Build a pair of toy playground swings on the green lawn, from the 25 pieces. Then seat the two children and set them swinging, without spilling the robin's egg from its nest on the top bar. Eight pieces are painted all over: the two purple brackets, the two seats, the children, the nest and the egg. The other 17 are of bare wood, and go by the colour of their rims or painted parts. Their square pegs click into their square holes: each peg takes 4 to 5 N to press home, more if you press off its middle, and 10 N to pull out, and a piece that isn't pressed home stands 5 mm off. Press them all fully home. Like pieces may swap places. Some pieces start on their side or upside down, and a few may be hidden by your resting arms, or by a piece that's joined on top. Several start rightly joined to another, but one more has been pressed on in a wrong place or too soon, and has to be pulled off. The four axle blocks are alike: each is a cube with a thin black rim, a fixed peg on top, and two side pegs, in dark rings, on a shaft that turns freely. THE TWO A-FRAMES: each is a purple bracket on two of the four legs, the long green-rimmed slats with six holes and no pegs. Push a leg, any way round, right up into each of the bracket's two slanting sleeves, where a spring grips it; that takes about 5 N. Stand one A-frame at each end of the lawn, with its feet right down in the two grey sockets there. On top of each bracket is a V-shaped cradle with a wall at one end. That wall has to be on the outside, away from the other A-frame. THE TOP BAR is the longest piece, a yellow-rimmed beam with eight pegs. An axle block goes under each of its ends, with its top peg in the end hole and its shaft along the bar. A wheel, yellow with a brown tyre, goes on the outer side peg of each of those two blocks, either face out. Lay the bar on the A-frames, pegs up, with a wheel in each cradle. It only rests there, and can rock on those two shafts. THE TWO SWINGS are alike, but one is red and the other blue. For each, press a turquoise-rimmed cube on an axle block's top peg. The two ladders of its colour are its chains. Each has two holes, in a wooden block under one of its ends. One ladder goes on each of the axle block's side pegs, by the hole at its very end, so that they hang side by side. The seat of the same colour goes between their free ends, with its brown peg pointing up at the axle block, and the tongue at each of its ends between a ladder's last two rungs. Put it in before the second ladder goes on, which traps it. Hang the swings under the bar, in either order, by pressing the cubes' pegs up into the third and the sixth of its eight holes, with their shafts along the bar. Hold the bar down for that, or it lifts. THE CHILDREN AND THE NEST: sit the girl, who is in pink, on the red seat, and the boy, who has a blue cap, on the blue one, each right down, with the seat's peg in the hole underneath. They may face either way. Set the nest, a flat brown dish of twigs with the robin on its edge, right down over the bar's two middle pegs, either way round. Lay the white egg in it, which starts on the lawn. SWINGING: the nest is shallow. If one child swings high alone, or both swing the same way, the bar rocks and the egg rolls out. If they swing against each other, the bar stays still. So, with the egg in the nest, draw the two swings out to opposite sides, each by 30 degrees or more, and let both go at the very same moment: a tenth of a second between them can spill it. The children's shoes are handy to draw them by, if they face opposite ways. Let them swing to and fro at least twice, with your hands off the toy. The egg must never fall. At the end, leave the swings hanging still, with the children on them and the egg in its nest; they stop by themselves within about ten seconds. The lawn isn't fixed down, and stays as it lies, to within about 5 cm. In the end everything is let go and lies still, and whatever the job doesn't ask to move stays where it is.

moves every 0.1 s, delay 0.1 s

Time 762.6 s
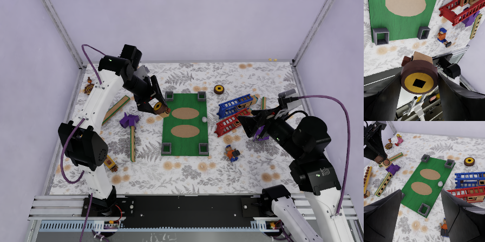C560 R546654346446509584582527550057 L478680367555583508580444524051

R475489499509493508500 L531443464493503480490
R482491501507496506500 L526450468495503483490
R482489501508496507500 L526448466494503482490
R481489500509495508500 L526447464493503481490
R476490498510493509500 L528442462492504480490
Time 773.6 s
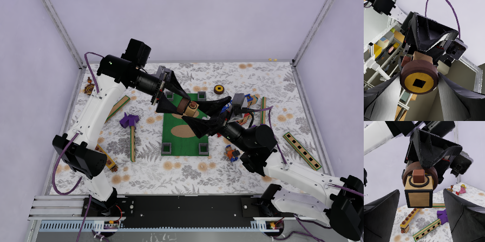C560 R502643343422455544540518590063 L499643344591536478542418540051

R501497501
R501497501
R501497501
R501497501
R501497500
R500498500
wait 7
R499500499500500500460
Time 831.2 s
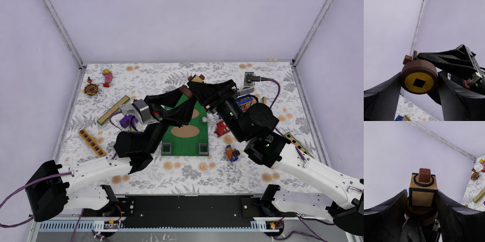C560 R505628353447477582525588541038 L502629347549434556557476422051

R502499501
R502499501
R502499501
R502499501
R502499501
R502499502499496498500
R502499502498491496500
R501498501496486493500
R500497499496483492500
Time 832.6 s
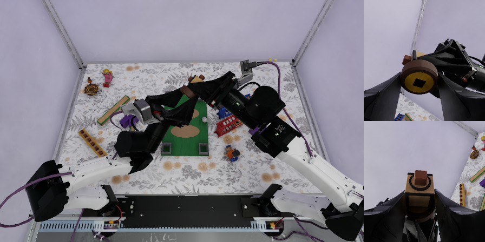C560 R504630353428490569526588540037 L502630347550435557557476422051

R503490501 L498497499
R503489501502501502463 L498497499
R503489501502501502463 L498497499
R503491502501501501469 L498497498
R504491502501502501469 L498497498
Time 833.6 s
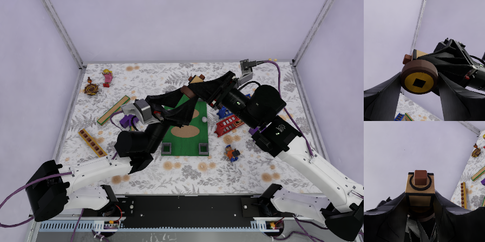C560 R504629353428490568525588540032 L502630347550435557557476422051

R503491502 L498497499
R503491502 L498497499
R503492502 L498497499
R504492502502502502490 L498498499
R504493502502502502490
R504493502502502502490
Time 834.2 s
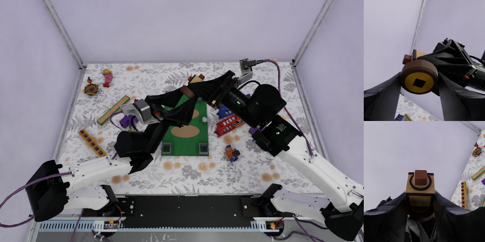C560 R504629353427490567525588540032 L502630347550434556557476421051

R504493502502502502490
R504493502502502502490
R504493502502502502490
R504493502502502502490
R504493502502502502490
R504493502502502502490
R504494502502503502490
R503494502501503502490
R503494502501502501490
R503495501
R503495501
R503495502
R503495502
R503495502501503501490
R503496502
R503496502
R503496502
R503496502
R503496501
R498501497500499500490 L501501503
R494507493498496498490 L501501506499499501490
R493508491499494498490 L501500505501498501490
R492508490500493498490 L501499505502497502490
R492504491503493499490 L500495503505496504490
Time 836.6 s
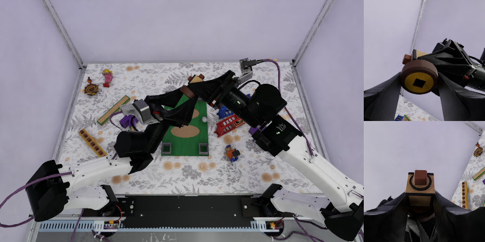C560 R504628352426489567524588541032 L502629347550434556557476421051

R491501489506492501490 L499491502508495505490
R491496488510492502490 L499486500513493508490
R491491488514491504490 L498481498516491509490
R491485486519490505490 L497475495520490511490
R490481484522489507490 L496471494523488512490
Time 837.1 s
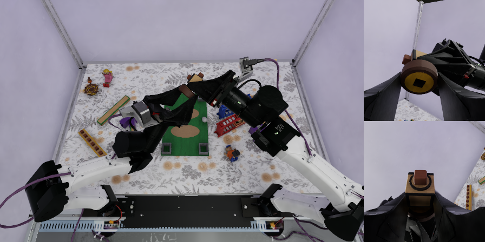C560 R503624350424478561517584551032 L501625345551429549561489422051

R488479483524488507490 L496470493525487513490
R488479483525487507490 L496469493526486514490
R488479483526487506490 L497469492527485514490
R489480482526487506490 L497469491527485514490
R489481482526487506490 L498469491527485514490
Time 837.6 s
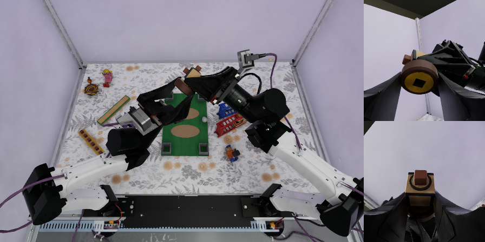C560 R500612346422453541499567574032 L499615341554423534570519432051

R490481482525487506490 L498469490528485514490
R490482482523488504490 L498469489526485512490
R490484483521488503490 L498471489525486511490
R491489485517489502490 L499475490521488510490
R491493489513491501490 L499479493518490509490
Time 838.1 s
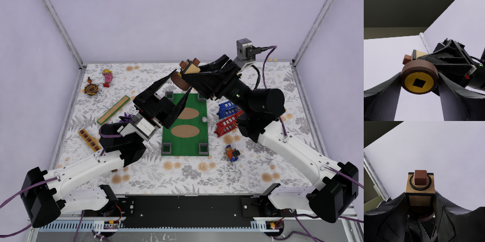C560 R498602341424436515484541590032 L497606337559422520575545452051

R492499493508493499490 L500484496513492507490
R492502496505494498490 L501488498510493505490
R494504499502496497490 L501491500507495504490
R495505502499497498490 L500493502504496503490
R497504503498499499490 L500494503503497502490
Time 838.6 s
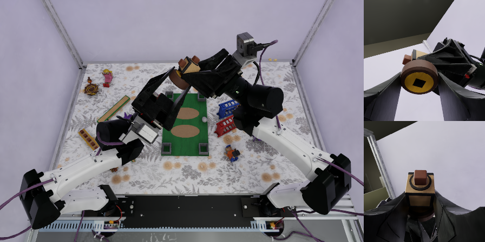C560 R498598339426433504479530593032 L497603335562423514575553461051

R498502504 L500495503502497502490
R498502505 L500495504501497502490
R499500505497500500490 L499494504501497501490
R501498505497501502490 L499495504501497501490
R501498505497501502490 L499495504501497501490
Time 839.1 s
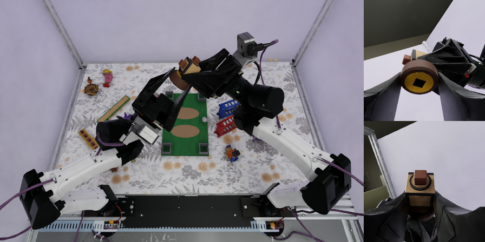C560 R498598338426433503478529593032 L497603335563423513575554462051

R501498505497501502490 L499495504501497501490
R500498505497501502490 L499495504501497501490
R500498505497501501490 L499495504
R500498506497501501490 L499495504
R500499506497501501490 L499496504
R499500506497501501490 L498497504
R499500506497500501490 L498497503
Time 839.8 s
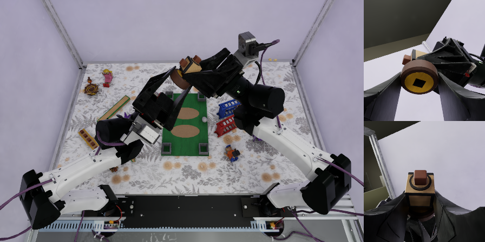C560 R499597338426432503479528594032 L498602335564424512574556463051

R499500505497500501490 L497497503
R499500505497500501490 L497497503
R499500505496500500490 L497498503
R499500505496500500490 L497498503
R499501505496500500490 L497498503
R499500505496500500490 L497498503
R499501505496500500490 L497497503
R499501505496500500490 L497497503
R499500505497500500490 L498497503
R499500505497500500490 L498498503
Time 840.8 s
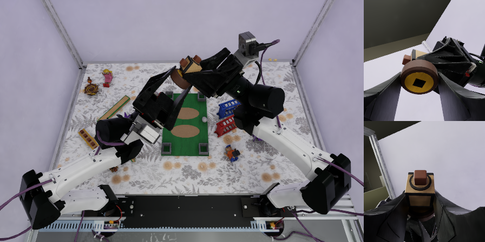C560 R499597338426432503479528594032 L498602335564424512574557463051

R499500505496500500490 L497497502
R498500505496500500490 L497498502
R498501505496500500490 L497498502
R499500505497500500490 L497498502
R498501505496500500490 L497498502
R498500505496500500490 L497498502
R499501505496500500490 L497498502
R499501505496500500490 L497498502
R500500503498500500490 L499499501500500499490
R501500501500500500490 L500501500
R501500500500500500514
R501500500500500500507
R501500501500500500507
L504503499
R500500502 L508507498499503503490
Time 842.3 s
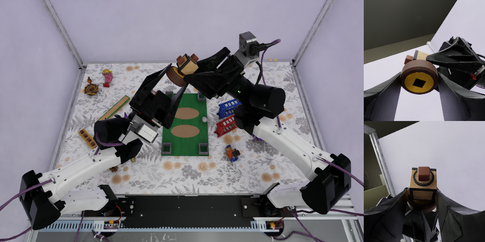C560 R499598338426433502478526594039 L495600335561422513577554466051

R500500503 L509508499499503504490
R500500503 L509508499499503504490
R500500503 L509508499499503504490
R500500503 L509508499499503504490
R500500503 L509508499499503504490
R500500503 L509508499499503504490
R501498504 L509508499499503504490
R502497505 L508507500499503504490
R504495505 L508507500498502504490
R504494505 L506506501498502503490
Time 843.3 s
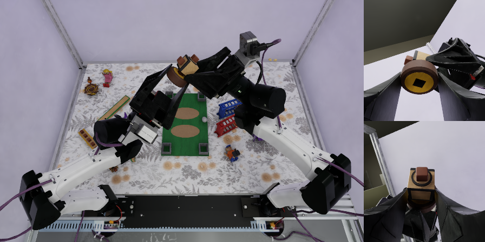C560 R500598339426433502479527594039 L496601335562423512576556466051

R503494504 L505505501498501502490
R501495502 L503504501
R500498502 L503503500
R499499502 L503503501
R499499502 L503503500
